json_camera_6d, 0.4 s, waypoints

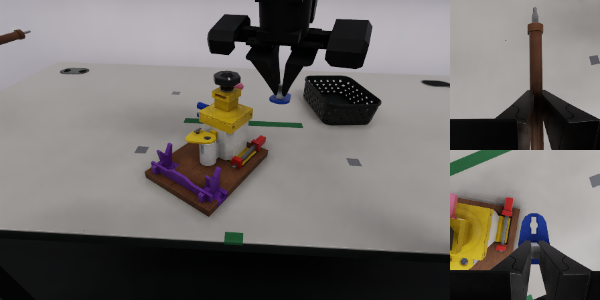R 81 -90 353, 14 63 77, 90 24 -36, 10. L -356 -155 344, 11 47 87, 96 18 -22, 11. Camera 301, 2 -80 -60
{"right": {"position": [0.081, -0.090, 0.353], "rotation": [0.410, -0.741, 0.532, 0.901, 0.240, -0.361], "gripper": 0.010}, "left": {"position": [-0.356, -0.155, 0.344], "rotation": [0.266, -0.861, 0.434, 0.958, 0.184, -0.221], "gripper": 0.011}}

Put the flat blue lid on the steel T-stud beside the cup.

{"right": {"position": [-0.032, -0.068, 0.368], "rotation": [0.521, -0.748, 0.412, 0.832, 0.335, -0.443], "gripper": 0.000}, "left": {"position": [-0.355, -0.155, 0.344], "rotation": [0.265, -0.861, 0.434, 0.958, 0.184, -0.222], "gripper": 0.000}}
